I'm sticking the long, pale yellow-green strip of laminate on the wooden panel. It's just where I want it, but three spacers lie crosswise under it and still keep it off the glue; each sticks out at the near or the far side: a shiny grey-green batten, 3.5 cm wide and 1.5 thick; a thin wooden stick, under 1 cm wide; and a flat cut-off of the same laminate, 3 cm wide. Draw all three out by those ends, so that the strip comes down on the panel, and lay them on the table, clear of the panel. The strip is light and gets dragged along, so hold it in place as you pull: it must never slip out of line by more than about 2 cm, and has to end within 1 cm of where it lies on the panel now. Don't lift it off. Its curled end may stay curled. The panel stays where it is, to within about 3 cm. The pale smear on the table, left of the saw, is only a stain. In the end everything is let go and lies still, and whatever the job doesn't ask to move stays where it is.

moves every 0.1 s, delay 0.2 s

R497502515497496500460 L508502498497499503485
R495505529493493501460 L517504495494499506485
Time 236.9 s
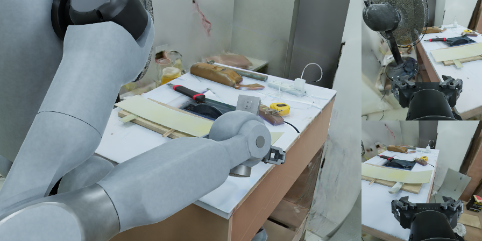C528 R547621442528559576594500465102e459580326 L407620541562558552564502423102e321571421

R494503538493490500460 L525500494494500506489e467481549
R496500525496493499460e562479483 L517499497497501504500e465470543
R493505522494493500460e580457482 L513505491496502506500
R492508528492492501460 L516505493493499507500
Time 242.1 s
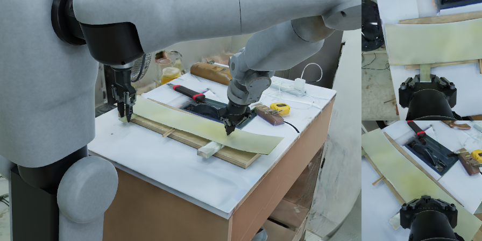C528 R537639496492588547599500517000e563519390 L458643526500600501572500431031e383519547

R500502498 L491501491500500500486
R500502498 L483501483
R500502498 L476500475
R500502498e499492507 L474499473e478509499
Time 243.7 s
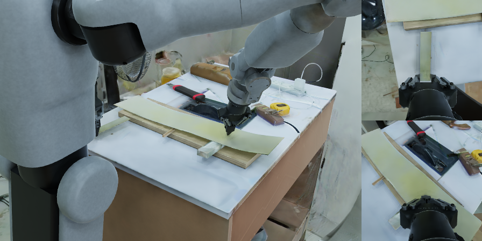C528 R537639496492588547599500517000e562514394 L436643504500600501572500431031e368524545

R499499501e498491509 L496504496
L498502497
L499503499
L500505499
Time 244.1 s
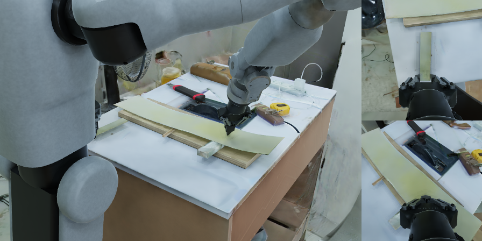C528 R537639496492588546599500517000e562512395 L435644502500600501572500431031e367524545

L499506499
L500503500
hold
Re499496504
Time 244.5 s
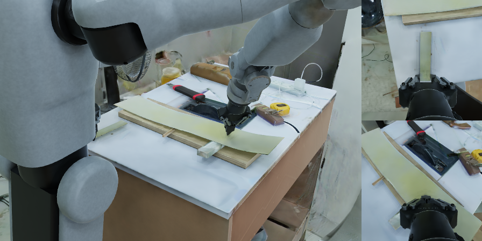C528 R537639496492588546599500517000e562512396 L434646502500600501572500431031e367525545

Re499496504
hold
hold
hold
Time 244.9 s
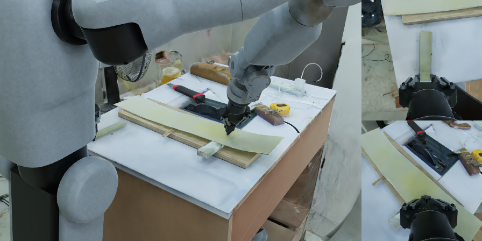C528 R537639496492588546599500517000e562511396 L434646502500600501572500431031e368525545

L500499500500500500534
L500499500500500500534
L500498500500500500527
L500496501500500500509
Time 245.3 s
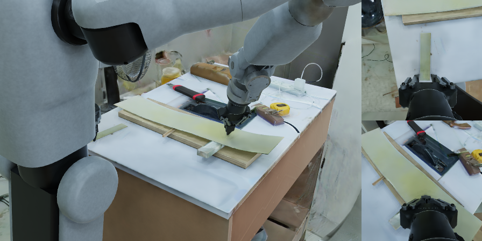C528 R537639496492588546599500517000e562511396 L434646502500600501572500431045e368525545

L503479501501499499500
L505462500503497498500
L521469499504497496500
L532483497503497496500
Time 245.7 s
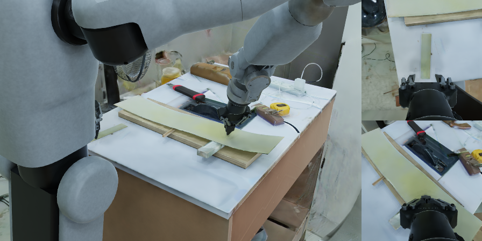C528 R537639496492588546599500517000e562511397 L435641502500600502573501432063e368523545

L531491499503497498500
L531496500503497498500e530510506
L534499499503497498500e532514505
L534500498503497498500
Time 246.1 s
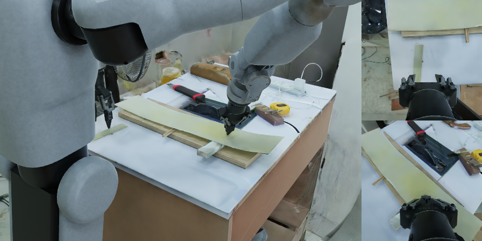C528 R537639496492588546599500517000e562511397 L446634501504600507577501436063e376520546

L535499498503497497500
L536499498503496497500
L534500499503496498500
L534500499503496497500
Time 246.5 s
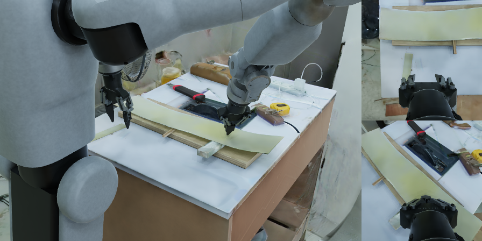C528 R537639496492588546599500517000e562511397 L460634500507599511580501440063e390524547

L536500499504495497500e532512496
L534499499504496497500e531512495
L535500498504496497500
L533501500504495497500
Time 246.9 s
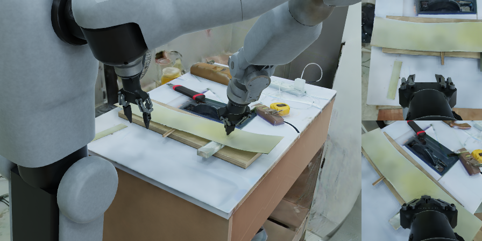C528 R537639496492588546599500517000e562511397 L474633500510598517583501445063e404527546

L530502500503496497500
L520501501502497498500
L513506502
L509510504
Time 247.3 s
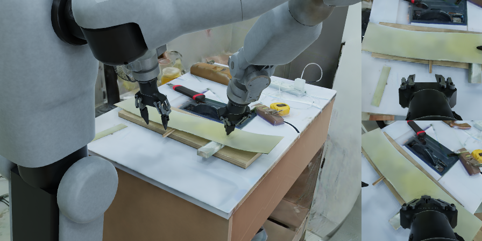C528 R537639496492588546599500517000e562511397 L487634499513597523586500449063e415529543

L506511504
L504510503
L503508502501500500500
L503507502
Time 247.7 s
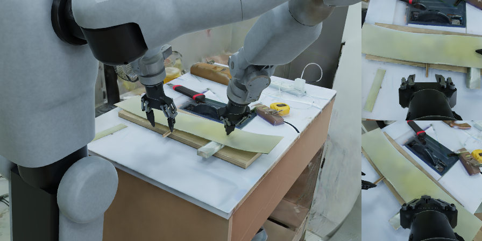C528 R537639496492588546599500517000e562511397 L490637500514596523587500450063e418531542

L503506501
L502505502
L502505501
L502506501
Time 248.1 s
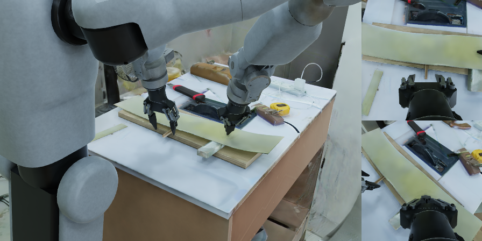C528 R537639496492588546599500517000e562511397 L492639501514596524587500450063e419532542

L501504501
hold
hold
hold
